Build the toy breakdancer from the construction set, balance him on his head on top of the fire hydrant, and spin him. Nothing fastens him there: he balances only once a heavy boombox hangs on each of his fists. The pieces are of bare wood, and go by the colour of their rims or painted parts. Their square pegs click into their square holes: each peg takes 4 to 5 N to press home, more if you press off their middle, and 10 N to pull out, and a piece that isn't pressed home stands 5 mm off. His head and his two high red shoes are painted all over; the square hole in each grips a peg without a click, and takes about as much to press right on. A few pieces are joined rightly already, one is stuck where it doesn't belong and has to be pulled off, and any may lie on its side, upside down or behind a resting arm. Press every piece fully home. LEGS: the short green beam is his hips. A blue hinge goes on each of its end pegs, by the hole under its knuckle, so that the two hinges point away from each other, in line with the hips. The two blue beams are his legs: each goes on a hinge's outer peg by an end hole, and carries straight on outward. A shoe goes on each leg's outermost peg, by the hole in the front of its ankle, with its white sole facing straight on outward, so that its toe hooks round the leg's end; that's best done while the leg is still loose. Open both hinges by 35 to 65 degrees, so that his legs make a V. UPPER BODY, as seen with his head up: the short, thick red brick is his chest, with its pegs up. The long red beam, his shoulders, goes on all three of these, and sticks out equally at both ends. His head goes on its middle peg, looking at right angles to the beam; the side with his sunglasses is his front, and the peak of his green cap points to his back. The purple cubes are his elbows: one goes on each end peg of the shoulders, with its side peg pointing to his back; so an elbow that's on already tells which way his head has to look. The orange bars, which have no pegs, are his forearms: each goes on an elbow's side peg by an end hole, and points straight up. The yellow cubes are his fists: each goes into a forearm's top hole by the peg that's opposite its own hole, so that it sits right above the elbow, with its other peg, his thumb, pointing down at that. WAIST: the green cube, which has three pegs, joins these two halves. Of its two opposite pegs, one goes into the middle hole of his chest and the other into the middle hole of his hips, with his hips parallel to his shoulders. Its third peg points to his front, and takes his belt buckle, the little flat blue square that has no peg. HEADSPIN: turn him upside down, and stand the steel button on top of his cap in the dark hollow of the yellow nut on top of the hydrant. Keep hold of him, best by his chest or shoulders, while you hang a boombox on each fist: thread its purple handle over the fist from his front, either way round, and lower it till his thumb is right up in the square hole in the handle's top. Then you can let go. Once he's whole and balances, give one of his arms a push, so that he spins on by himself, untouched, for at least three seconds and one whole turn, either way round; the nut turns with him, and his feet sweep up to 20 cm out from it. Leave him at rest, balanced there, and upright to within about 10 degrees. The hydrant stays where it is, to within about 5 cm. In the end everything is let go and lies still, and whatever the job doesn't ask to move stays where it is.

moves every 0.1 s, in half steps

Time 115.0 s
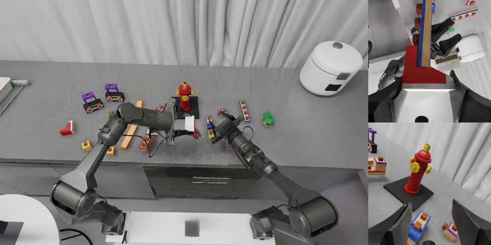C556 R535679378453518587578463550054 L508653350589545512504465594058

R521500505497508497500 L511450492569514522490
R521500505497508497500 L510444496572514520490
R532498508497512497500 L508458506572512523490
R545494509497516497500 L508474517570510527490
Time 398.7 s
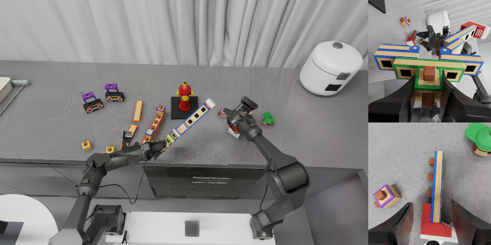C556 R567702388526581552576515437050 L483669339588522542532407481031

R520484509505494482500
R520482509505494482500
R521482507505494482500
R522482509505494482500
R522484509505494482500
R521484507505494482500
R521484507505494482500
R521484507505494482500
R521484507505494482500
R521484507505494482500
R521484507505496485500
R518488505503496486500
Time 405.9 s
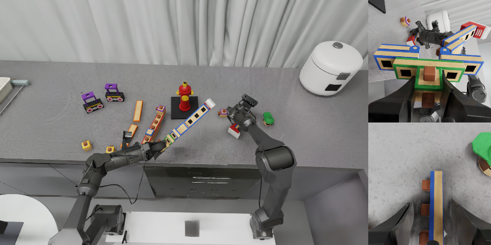C556 R577714399538581544574502433050 L483669339588522542532407481031

R508494500
R508494500
R507494499
R507494499
R507496499
R507496499
R507496499
R507496499
R507496499
R507496499
R506496497
R503498497
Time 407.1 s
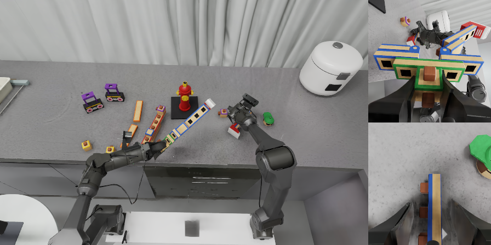C556 R578713399539581544573502432050 L483669339588522542532407481031

hold
hold
hold
R500498500500500500460
R500498500500500500460
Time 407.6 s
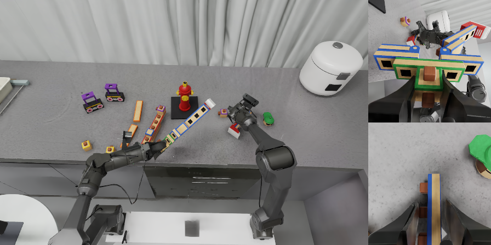C556 R578713399539581544573502432032 L483669339588522542532407481031

R500498500500500500464
R500500500500500500473
R500500500500500500473
R500500500500500500473
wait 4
R500460503501498499490 L499506499507500510490
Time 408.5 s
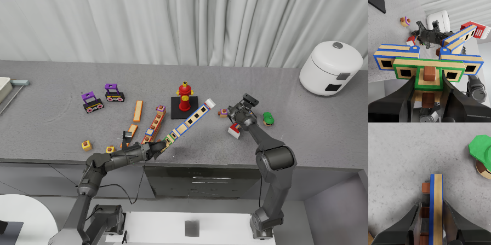C556 R578713399539581544573502432027 L483669339588522542532407481031

R503420506503496497490 L497512500512502521490
R505388531513478485490 L491522503523502536490
R510372551523460475490 L487526504532504547490
R510366565530450465490 L483524508537506550490
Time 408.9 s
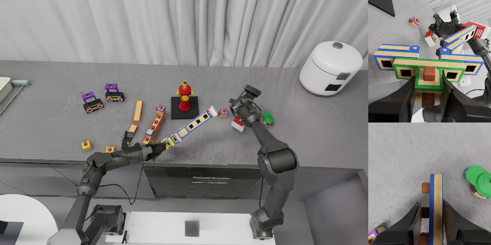C556 R579699404539576552580500440027 L482673340584534542547416473031

R510360571533446457490 L477518511541506552490
R507352565535446453490 L473512515544506552490
R505346559535448450490 L469506516546504553490
R503338550535450447490 L464500521549502553490
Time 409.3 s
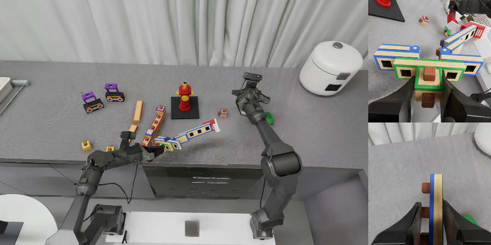C556 R582680414537559572592486463027 L480676340577547543564438455031

R501334544536454443490 L461496526549502553490
R498330532536456440490 L458490532550500552490
R495330527537458437490 L454484536553500552490
R493328515535462436490 L451474539554500550490
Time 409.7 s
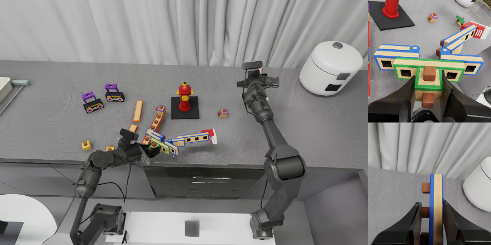C556 R583658420535537586590461480027 L476677341567557549572466440031

R490328507535466436490 L448468541556500552490
R489328497537470434490 L448458544557498551490
R486330491535472433490 L445452547560498551490
R476338484534472431490 L445444550561496549490
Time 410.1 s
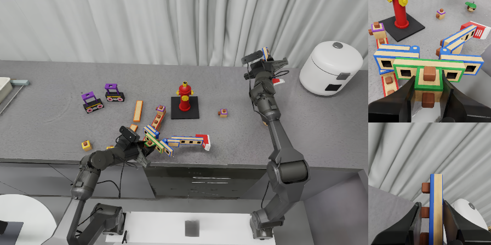C556 R584636421530514594574434486027 L472676343555561556572498431031

R469346480531474431490 L444434551563496551490
R445378483525472431490 L444424551564496549490
R425404489520470431490 L442416553567496549490
R397444500514464431490 L444408551568496548490
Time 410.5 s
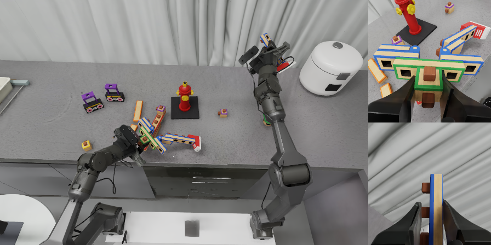C556 R579622421520497598546412488027 L467672345544561566564530429031

R373470503511460434490 L444400551571496548490
R356490503508458437490 L447388549573496547490
R349508504505458436490 L448380547574498548490
R349520501505458436490 L451370544577498548490
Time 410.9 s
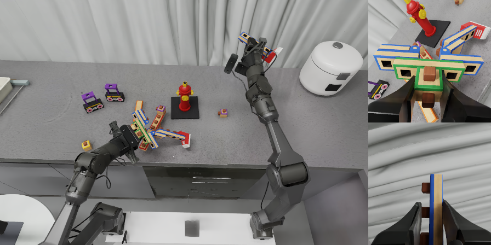C556 R560621422498492600514401492027 L462666348533556576549559435031

R350526497507458438490 L453364540577498548490
R353526489512458441490 L454358536578498547490
R352524482515458441490 L457350530580498548490
R352522470519458442490 L456352532580496548490
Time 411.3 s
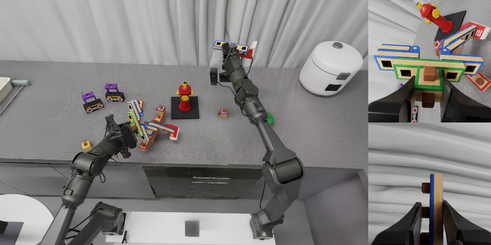C556 R538627422475493596480403488027 L457658351523546586528581449031

R354524463521458444490 L456356535581494550490
R358526456524460447490 L454372542577492551490
R361526451525460448490 L455384546575492555490
R364526445529460452490 L458408549570494558490
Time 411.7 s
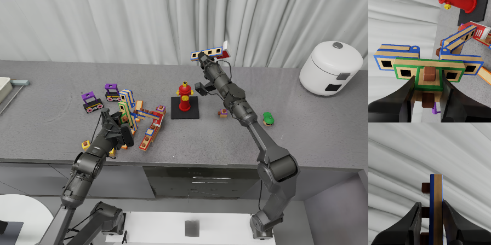C556 R516634417452496588451418470027 L449652356510531595507595468031

R367526440530460457490 L465428553565496562490
R370522431533458460490 L479442551560504565490
R370518423533456462490 L495448544557512568490
R373514414536454465490 L516462537550520569490
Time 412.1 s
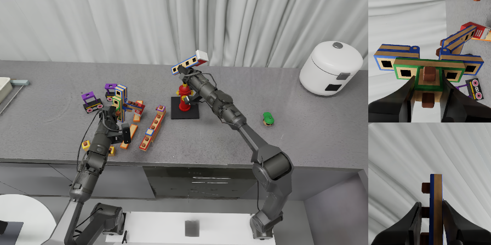C556 R497642409435500576439441448027 L441656364499519598479596482031

R374514407539454465490 L531472529547528572490
R390512409539458471490 L543476519541532566490
R405506413534462478490 L552480511536534557490
R425496422526468489490 L554474504533532546490
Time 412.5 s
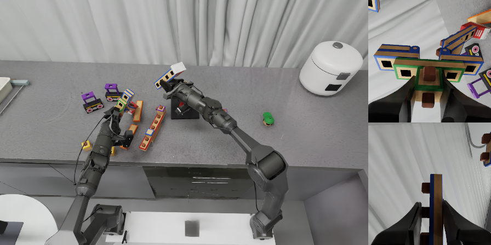C556 R480649397421503561442466426027 L441664368504514599450586490031

R439488431518472496490 L552468500530532535490
R453480440508478503490 L550460497531530526490
R460474444504482507490 L550458494528530520490
R471472453500486511490 L551454492527528516490
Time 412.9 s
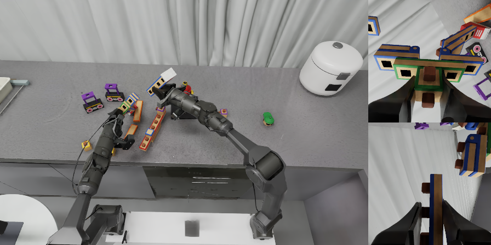C556 R473650391416504554447474419027 L442668369508512599441581495031

R478470460498488513490 L548454492524526513490
R485470467498490513490 L545452492522524509490
R489466472498492513490 L545450492522522509490
R492466474498492513490 L544450491523522506490
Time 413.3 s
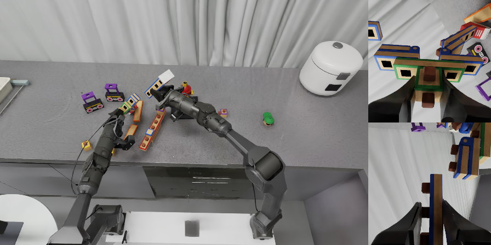C556 R472651390415504553448474419027 L442668369509512599439579496031

R492466474498492513490 L543450492523522506490
R492466474498492513490 L544450491523522506490
R492466474497492514490 L544450491523522506490
R492464474497492514490 L544450491523522506490
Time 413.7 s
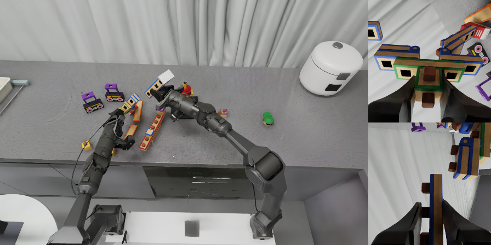C556 R472651390415505553448475419027 L442668369509512599439579496031

R492464474497492514490 L544450491523522506490
R492466474497492514490 L544450491523522506490
R492464474500492514490 L544450491523522506490
R492464474500492514490 L544450491523522506490
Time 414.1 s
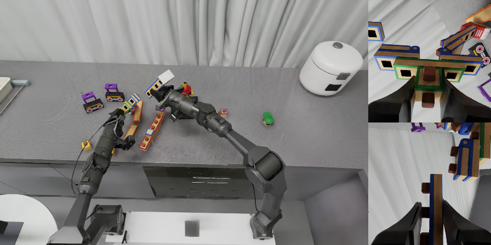C556 R472651390415505553448475418027 L443667369511510599439579498031

R492464474500492514490 L538454491520520506490
R492464474497492514490 L531460492517516503490
R492466474497492514490 L524466493514512500490
R492466474495492515490 L519466493513508499490
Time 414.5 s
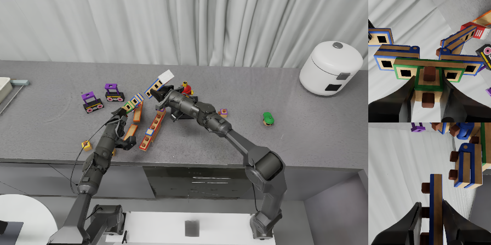C556 R472651390415505553448475418027 L445666369515508599437578503031

R492464474497492514490 L519468493511508500490
R492464474497492514490 L516468493511508500490
R493464476497492514490 L516470493511508500490
R492464474498492513490 L516468493511508500490
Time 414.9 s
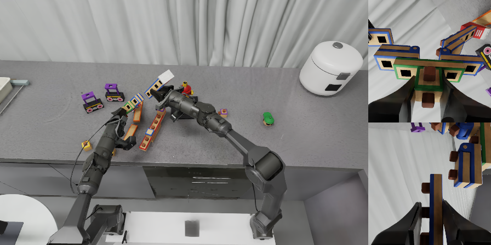C556 R472651390415505553448474418027 L445666369515508599437578503031

R492464474500492514490 L517468495513508499490
R493464476500492514490 L517468495513508499490
R493464476500492514490 L516468493513508499490
R493464476497492514490 L516468493513508499490
